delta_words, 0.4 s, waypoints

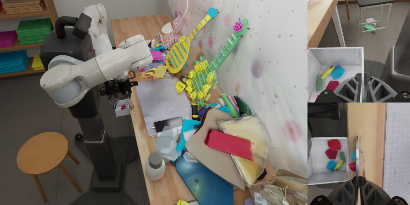R -150 891 915, 15 99 4, 96 -16 21, 2. L -242 966 918, 18 61 -77, -97 0 -23, 3. Camera 945, 0 71 70, 100 0 0

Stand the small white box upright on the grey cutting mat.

R left 17 up 5 near 4 tipnear 1 tipleft 4 close 2 L right 0 tipaway 0 close 3
